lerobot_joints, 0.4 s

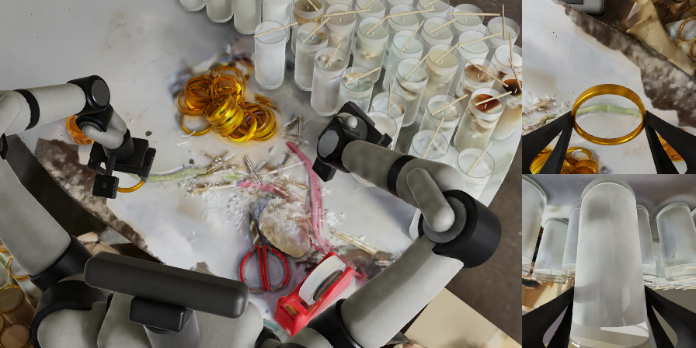R joints 42 155 68 -122 -5 21 -67, 544 -211 197, 52 -47 -72, 66 75 -2, 69. L joints 37 147 42 -112 -18 -48 -26, 410 272 99, 0 0 -100, -4 100 0, 78. Camera -267 -163 1260, 53 12 -84, 22 -98 0
{"right_j1.pos": 41.7, "right_j2.pos": 155.2, "right_j3.pos": 68.3, "right_j4.pos": -122.0, "right_j5.pos": -4.5, "right_j6.pos": 21.4, "right_j7.pos": -66.5, "right_grip.pos": 77, "left_j1.pos": 36.5, "left_j2.pos": 147.2, "left_j3.pos": 41.7, "left_j4.pos": -112.3, "left_j5.pos": -18.2, "left_j6.pos": -48.0, "left_j7.pos": -26.1, "left_grip.pos": 86}

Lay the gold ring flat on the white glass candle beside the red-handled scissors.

{"right_j1.pos": 39.8, "right_j2.pos": 152.6, "right_j3.pos": 70.0, "right_j4.pos": -130.2, "right_j5.pos": -7.1, "right_j6.pos": 20.9, "right_j7.pos": -64.7, "right_grip.pos": 31, "left_j1.pos": 32.7, "left_j2.pos": 146.3, "left_j3.pos": 41.1, "left_j4.pos": -112.9, "left_j5.pos": -16.5, "left_j6.pos": -50.7, "left_j7.pos": -27.0, "left_grip.pos": 41}
